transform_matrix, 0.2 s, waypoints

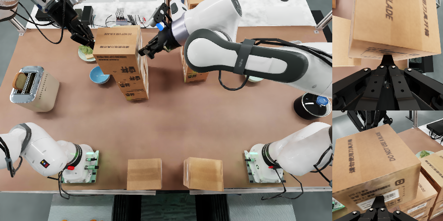R 342 115 509, 12 77 -63, 94 -29 -18, 0. L 358 292 512, -40 -55 -73, -87 -3 50, 1. Camera -96 15 1025, 36 1 -93, 0 -100 -1
right matrix: 0.322 0.940 0.116 0.342 0.568 -0.290 0.770 0.115 0.757 -0.182 -0.627 0.509; gripper: 0.000
left matrix: 0.293 -0.868 -0.400 0.358 -0.832 -0.025 -0.554 0.292 0.471 0.496 -0.730 0.512; gripper: 0.001

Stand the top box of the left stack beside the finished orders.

right matrix: 0.323 0.938 0.125 0.297 0.536 -0.290 0.793 0.120 0.780 -0.189 -0.596 0.515
left matrix: 0.297 -0.877 -0.377 0.306 -0.813 -0.025 -0.582 0.272 0.501 0.480 -0.720 0.516; gripper: 0.000
